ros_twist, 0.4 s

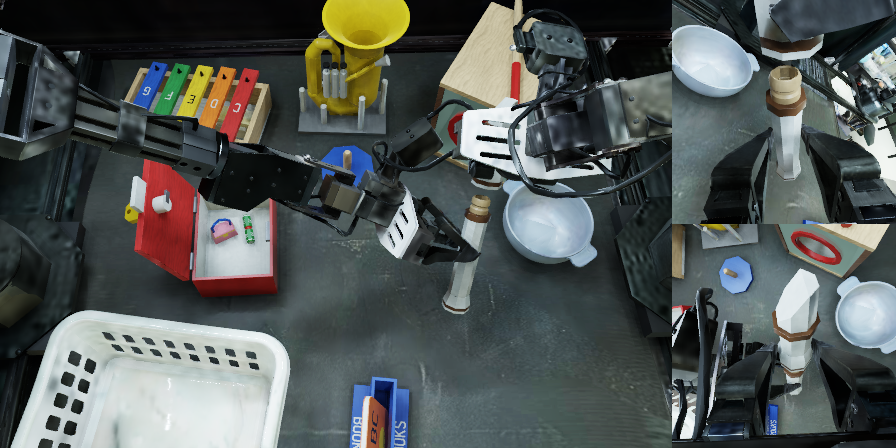R 51 -156 215, 40 15 -90, -5 -98 -19, 32. L -9 -137 133, -20 -91 -38, -78 -9 62, 24. Camera -296 21 770, 45 -1 -89, -2 -100 -1

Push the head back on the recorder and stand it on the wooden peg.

right_twist: {linear: {x: -0.003, y: 0.012, z: 0.007}, angular: {x: 0.02, y: -0.01, z: -0.02}}
right_gripper: {position: 0.000}
left_twist: {linear: {x: -0.001, y: -0.001, z: 0.002}, angular: {x: 0.00, y: 0.00, z: 0.00}}
left_gripper: {position: 0.000}
